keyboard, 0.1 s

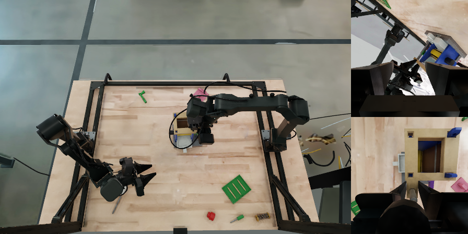R 112 885 347, -26 97 -2, -6 0 100, 24. L -94 906 166, 91 20 35, -40 58 71, 51. Camera 1027, 1 91 42, 100 -1 0

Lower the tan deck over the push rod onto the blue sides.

R> f2 x24
